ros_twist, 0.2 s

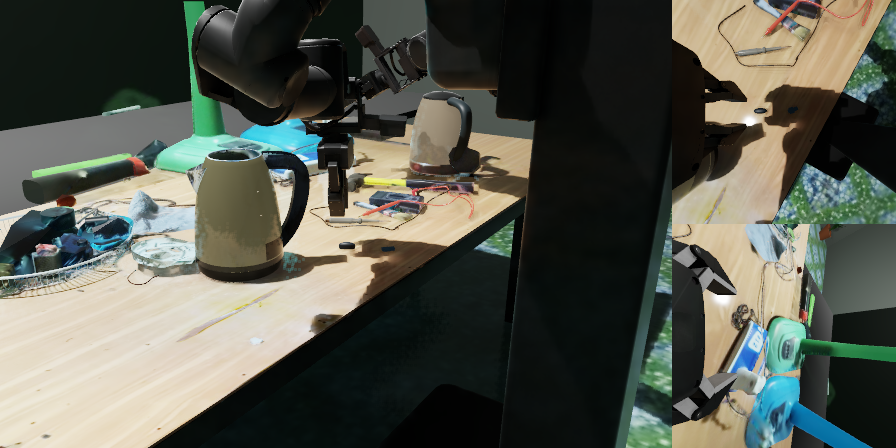R 469 -329 195, 81 20 -56, 25 -97 1, 107. L 191 70 87, -4 -4 -100, -46 89 -2, 35. Camera -443 951 436, 55 -76 -33, -81 -59 0

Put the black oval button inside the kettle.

right_twist: {linear: {x: 0.000, y: 0.000, z: 0.000}, angular: {x: 0.00, y: 0.00, z: 0.00}}
right_gripper: {position: 0.107}
left_twist: {linear: {x: 0.004, y: -0.016, z: -0.051}, angular: {x: 0.13, y: -0.18, z: -0.10}}
left_gripper: {position: 0.036}
